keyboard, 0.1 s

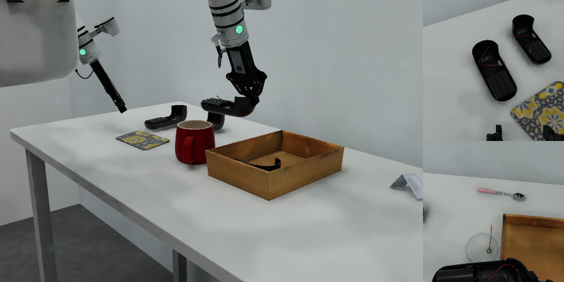R 86 208 988, 28 91 31, 74 0 -67, 5. L -246 281 1266, 46 88 11, 24 0 -97, 62. Camera 362, 0 29 96, 100 0 0

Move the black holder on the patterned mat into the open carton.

R> d13 s11 e1 x5 L> d9 s2 q1
